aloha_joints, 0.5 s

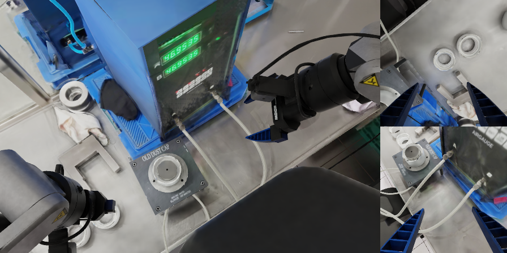R joints 13 -68 -26 -137 86 -76 66, 279 -239 202, 29 49 -82, 83 -56 -4, 85. L joints -97 73 -90 -123 -84 -70 50, 305 176 161, 0 0 -100, 50 87 0, 85. Camera 140 17 860, 29 -18 -94, -54 -84 0
[-1.695, 1.282, -1.568, -2.150, -1.469, -1.229, 0.876, 0.83, 0.220, -1.189, -0.447, -2.391, 1.504, -1.325, 1.159, 0.83]

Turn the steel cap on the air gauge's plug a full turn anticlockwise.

[-1.695, 1.282, -1.568, -2.150, -1.469, -1.229, 0.876, 0.84, 0.450, -1.201, -0.674, -2.420, 1.494, -1.346, 1.153, 0.84]
